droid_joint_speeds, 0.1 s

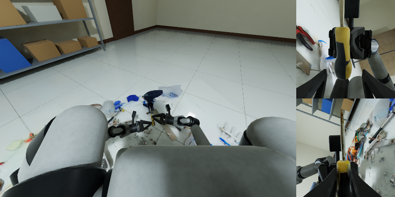R joints 17 13 -4 -104 36 59 -59, 427 26 202, 20 98 2, 34 -5 -94, 19. L joints 2 54 -36 -99 78 20 -51, 382 51 189, 27 -96 0, -35 -10 93, 49. Torso joints 22. Base. Camera 64 60 759, 70 0 -71, 1 -100 0

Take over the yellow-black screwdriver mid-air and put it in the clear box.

[0.00, 0.00, 0.00, 0.00, 0.00, 0.00, 0.00, 1.00, -0.01, -0.08, -0.01, 0.00, -0.03, 0.01, 0.06, 0.45, 0.000, 0.000, 0.000, 0.00]
